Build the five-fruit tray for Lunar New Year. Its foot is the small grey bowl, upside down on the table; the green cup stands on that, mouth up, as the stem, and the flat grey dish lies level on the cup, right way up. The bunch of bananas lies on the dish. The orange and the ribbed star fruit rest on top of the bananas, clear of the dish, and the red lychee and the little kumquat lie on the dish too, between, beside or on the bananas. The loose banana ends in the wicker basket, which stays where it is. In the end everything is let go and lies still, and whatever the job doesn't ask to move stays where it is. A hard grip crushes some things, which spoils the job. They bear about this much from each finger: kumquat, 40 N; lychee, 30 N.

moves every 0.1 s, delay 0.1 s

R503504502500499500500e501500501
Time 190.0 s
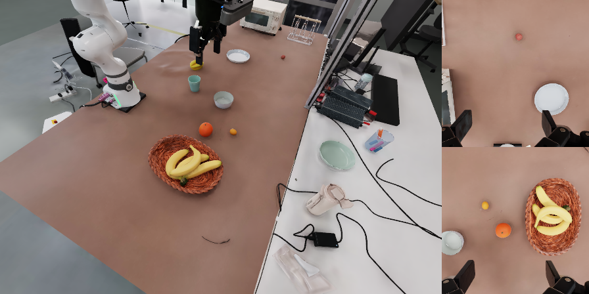C555 R495583393497600499447498415090e398529455 L609573641495600500460499408089e509528693

R512517508498496501500e503501502
R524535518496491501500e507501505
R533552529494486502500e509502508
R536563541493482502500e510502510
R536571551492478501500e511503512
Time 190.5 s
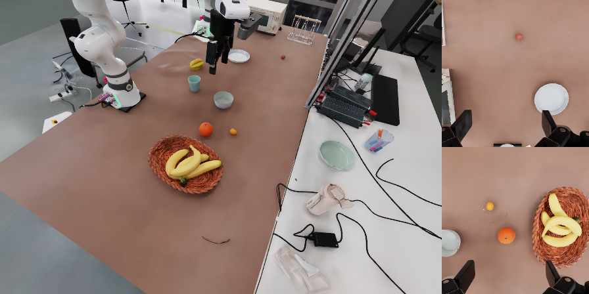C555 R506599403496600493461492408090e402530457 L609573641495600500460499408089e509528693

R533578564492475500500e511503514
R526582575493472500500e511503516
R516582582494470500500e511504517
R505579586495470499500e510504518
R492574587497470499500e508503519
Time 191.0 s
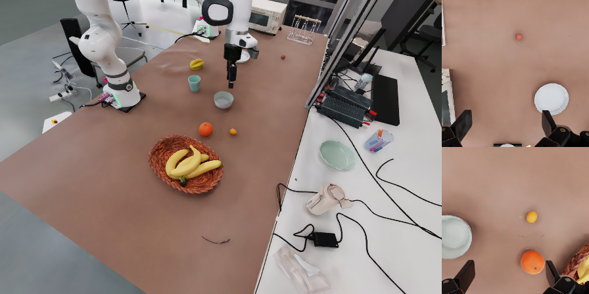C555 R519640442501598480511480403090e408532465 L609573641495600500460499408089e509528693

R482565583498471499500e505503518
R476555573500475499500e504503516
R474544561501479499500e503502513
R477531544501484500500e502502509
R486517524501491500500e501501505
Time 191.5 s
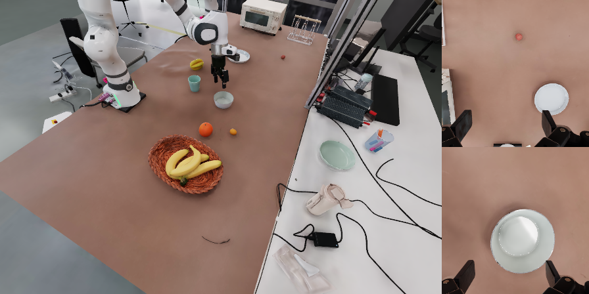C555 R507670482511598482554479419090e411533474 L609573641495600500460499408089e509528693

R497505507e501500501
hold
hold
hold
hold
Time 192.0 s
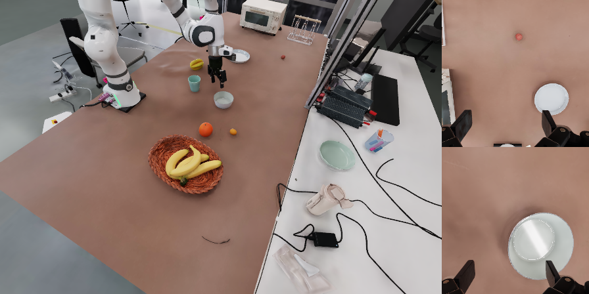C555 R505673485512598483558480421090e411534475 L609573641495600500460499408089e509528693

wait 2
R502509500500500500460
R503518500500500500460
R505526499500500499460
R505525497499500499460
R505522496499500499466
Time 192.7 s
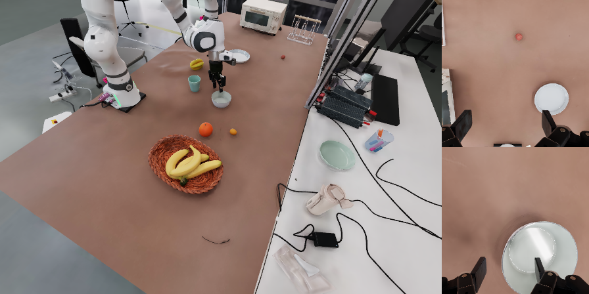C555 R506681485512598484558480421060e416537476 L609573641495600500460499408089e509528693

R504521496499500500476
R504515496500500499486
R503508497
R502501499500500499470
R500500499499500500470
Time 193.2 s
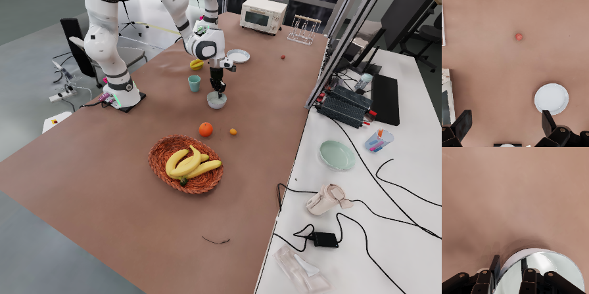C555 R507688484512598484558480421029e422541476 L609573641495600500460499408089e509528693

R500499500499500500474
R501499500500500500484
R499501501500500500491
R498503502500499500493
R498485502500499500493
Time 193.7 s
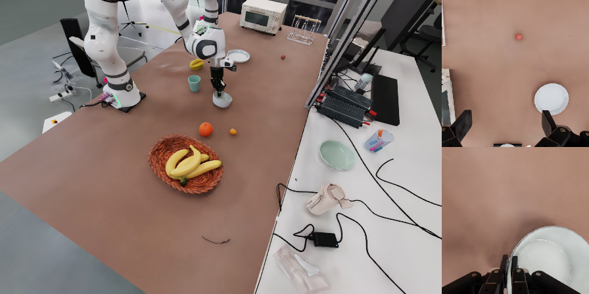C555 R508687483512598483558479421008e421540476 L609573641495600500460499408089e509528693

R498468502500499500493
R498454502501500500494
R497454499500500500495
R498477499500500501495
R498495500500500501495
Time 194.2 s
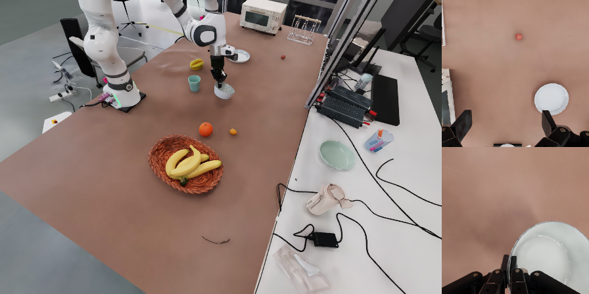C555 R508671484513598483558479422006e412534474 L609573641495600500460499408089e509528693

R499504501
hold
R500498500
hold
hold
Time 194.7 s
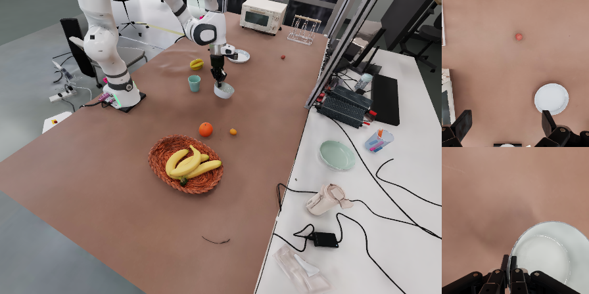C555 R508671484512598483559480422006e411533474 L609573641495600500460499408089e509528693

hold
R500498501e499499500
R502495505500496500495e498499501
R504490512500491500495e496498502
R506485518500487501495e494497504
R507481523500483501495e493497504
R508477527500480501495e492497504
R507475530501478501495e491496504
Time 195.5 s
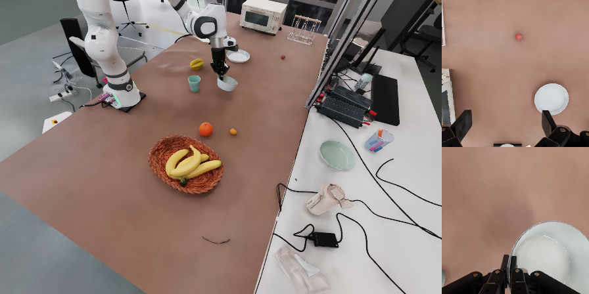C555 R510664493515598486576480438006e408532476 L609573641495600500460499408089e509528693

R505472534501476502495e490496505
R505470537501475501495e490496505
R503469537500474501495e489496504
R501470538500473501495e489496503
R499470538501474501495e490497503
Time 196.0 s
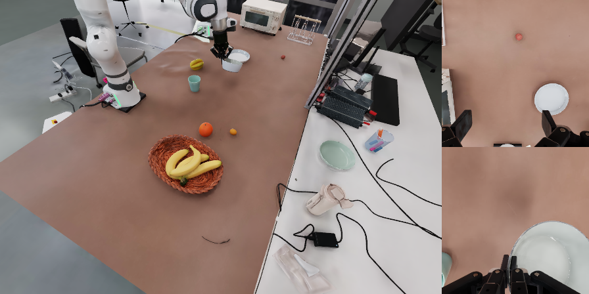C555 R512648512518598495596481479006e402530478 L609573641495600500460499408089e509528693

R497470537501475500495e489497502
R495472534501476499495e489497501
R495475531501478499495e491497501
R495479527501481500495e494498501
R496482522500485500495e496499501
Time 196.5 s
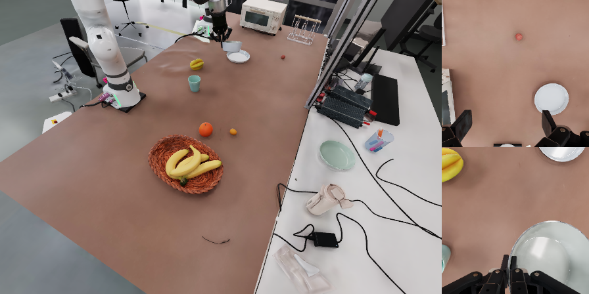C555 R510634530520598504595480523006e397528478 L609573641495600500460499408089e509528693

R497486516500489500495e496499500
R498493509500494500495e498499500
R500498502e499500500
hold
hold
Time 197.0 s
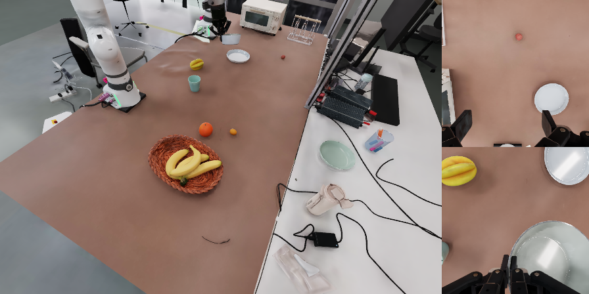C555 R508629536519598507591480536006e395528479 L609573641495600500460499408089e509528693

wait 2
L499503496499501501500e502501499
L494512484497504505500e507503496
L488525467494508510500e515506491
L481537452491511515500e523510485
L474542441489514519500e528514481
L466544434486516522500e531518477
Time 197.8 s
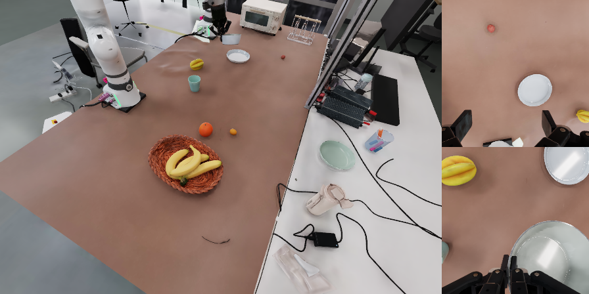C555 R509629536519598507591480536006e395528479 L602585625478597492450481415089e515531689

L460544428483516524500e533523473
L454543426481515526500e532527471
L450539427480515527500e531531468
L449535429479514527500e529535466
L449531432478511527500e525538466
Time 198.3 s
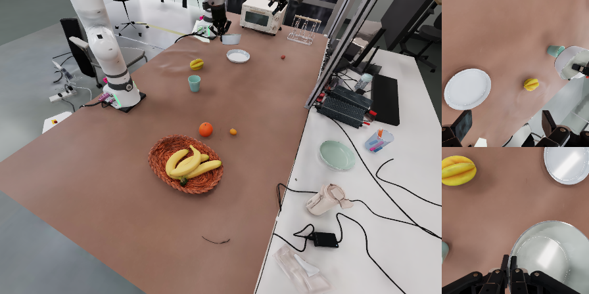C555 R509629536519598507591480536006e395528479 L578608587433570476449433446089e531544675

L452527438478508526500e520538468
L457522445479505524500e515538470
L463519452481503521500e511537472
L468517459483501519500e507535475
L475515467485500516500e505532479
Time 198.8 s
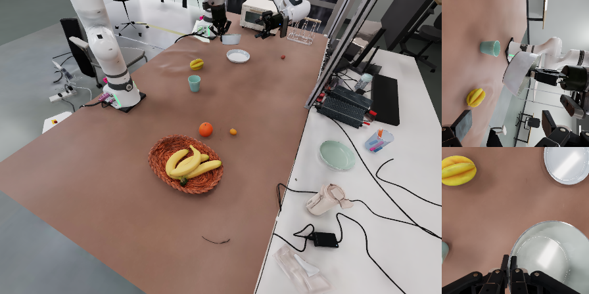C555 R509629536519598507591480536006e395528479 L554622557408522467483403483089e540564659

L482512474488499513500e503527483
L488508482492498509500e501519488
L494503490495499505500e500509494
L498500497e499502498
hold
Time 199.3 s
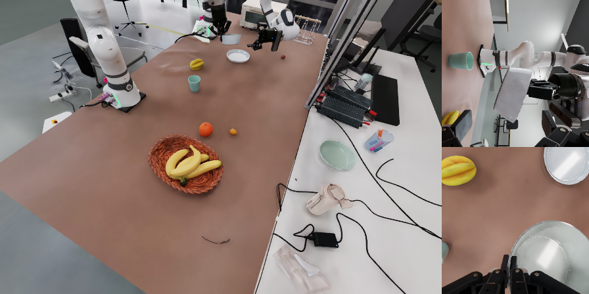C555 R509629536519598507591480536006e395528479 L546627547407500463500400500089e542575652

hold
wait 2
L489499495
L478498489
L472498486
L477499489
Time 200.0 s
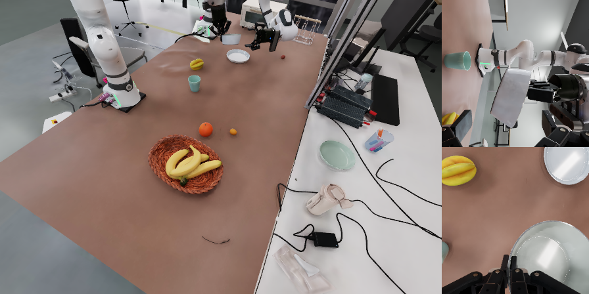C555 R509629536519598507591480536006e395528479 L541626544407499464501400500089e540574651

L485500495
L492500497
L491500496
L491500496
L491500497
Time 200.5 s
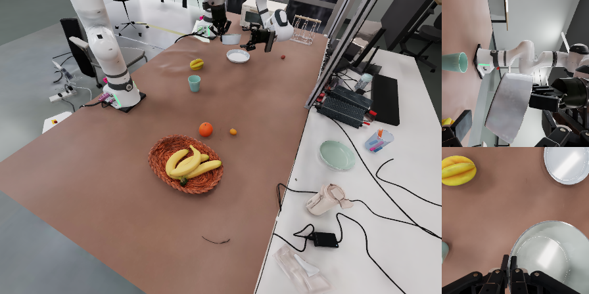C555 R509629536519598507591480536006e395528479 L534626541407500464501400500089e537571650

L492500497
L493500497
L493500497
L493500497
L496499499500499499460
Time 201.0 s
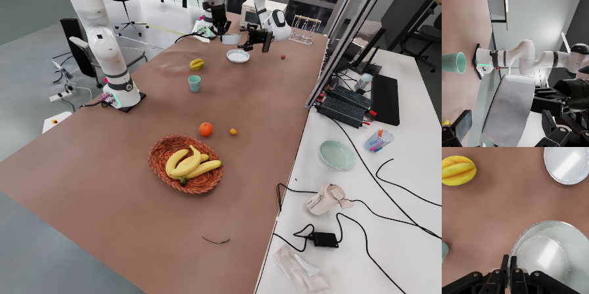C555 R509629536519598507591480536006e395528479 L530626539407500464501400500089e535569649

L498500499500499499460
L499500500500499500460
L499501500500500500460
L499501500500500500461
L499499500500500500468
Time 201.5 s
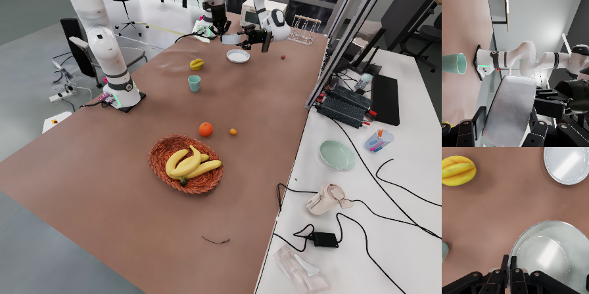C555 R509629536519598507591480536006e395528479 L529627539407500463500400500058e534568649

L499499500500500500468
L499499500500500500468
hold
L499499501494500499514
L499500502487501497511
L499500503484501497512
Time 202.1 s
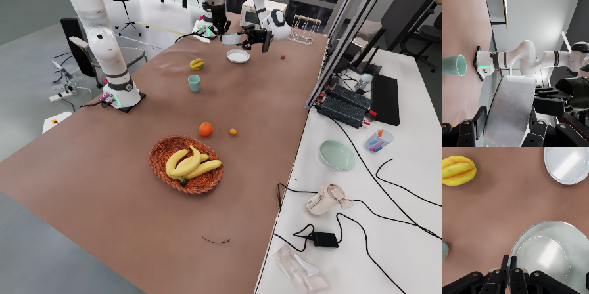C555 R509629536519598507591480536006e395528479 L529626539407500463498400506060e534568650

L502503503484500497500
L503503504484500497500
L502503503485500497500
L501502502492501498460
L502502501498500499460
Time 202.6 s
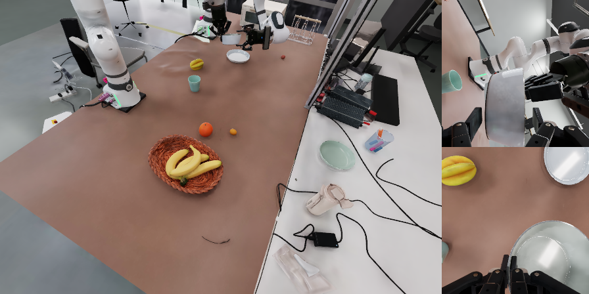C555 R509629536519598507591480536006e395528479 L528626540407495464493406533066e536570650

L503502501500500500461
L502502501500500500471
L501501501500500500477
L501501501500500500477
L501501501500500500477
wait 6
R499500500500500500525
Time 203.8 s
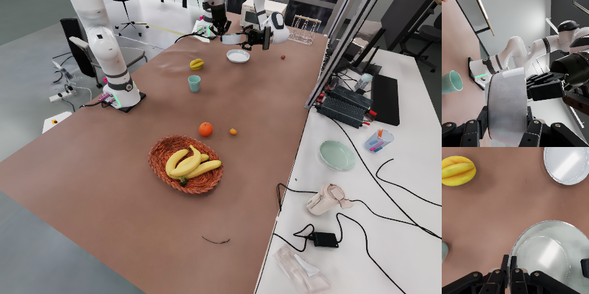C555 R509629536519598507591480536006e395528479 L529627541407495464492406533048e536570650

R499499500500500500525
R499498500500500500523
R500496501501500499513 L498499499
R497483500 L497499497
R495470499 L499499498
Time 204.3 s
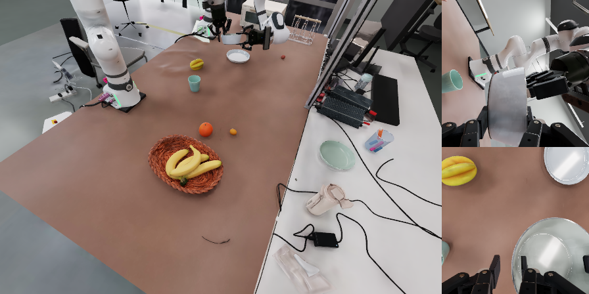C555 R508628535519598507591480536030e394527478 L529627541407495465492406533048e536570650

R494471499
R494473500
R495474501
R495471501
R496483501 L500500500521501508490
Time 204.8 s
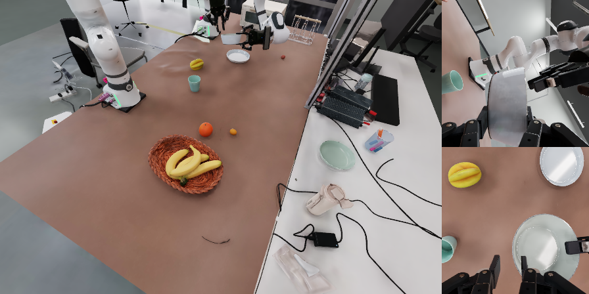C555 R506613534520598507591479535030e389526475 L529627541407495465492406533048e536570650

R500500503 L500500499543502516490
R503505504 L500499499549503518490
R502500503 L500499500549503518490
R500498502 L500499499550503518490
L501500499548503518490
